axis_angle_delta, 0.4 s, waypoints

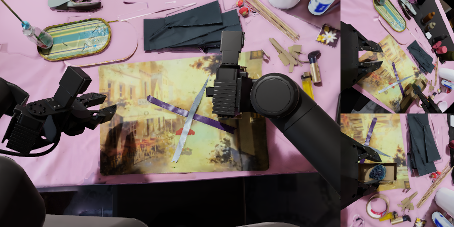R 294 -227 35, 15 -2 -99, -9 -100 1, 68. L 256 90 116, 31 -26 -91, -64 -77 0, 35. Camera 151 -204 847, 11 17 -98, 1 -99 -17

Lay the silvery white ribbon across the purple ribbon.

right position: -2.7 5.5 0.0; rotation: 0.02 -0.01 -1.00 7.4; gripper: 5.7
left gripper: 3.6
